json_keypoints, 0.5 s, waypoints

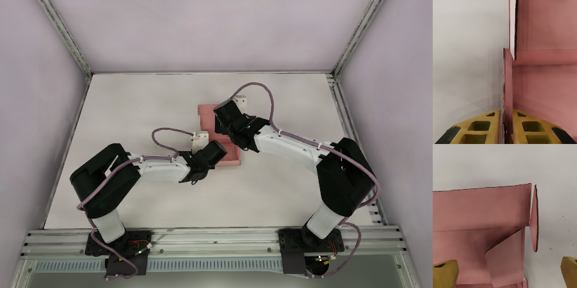R 382 -72 138, 74 0 -68, -1 -100 -2, 80. L 306 49 38, 69 1 -73, 1 -100 -1, 7. Camera -112 -3 852, 49 -1 -87, -1 -100 0
{"right": {"points": [293.8, -72.6, 219.3, 382.9, -22.2, 139.1, 381.4, -122.6, 137.2]}, "left": {"points": [223.6, 48.0, 125.1, 306.2, 36.2, 37.9, 306.1, 62.7, 38.2]}}

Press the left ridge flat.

{"right": {"points": [286.0, -78.2, 203.1, 369.0, -34.8, 112.7, 366.6, -135.7, 118.5]}, "left": {"points": [223.6, 47.8, 125.2, 306.3, 37.4, 38.1, 306.2, 61.3, 38.3]}}
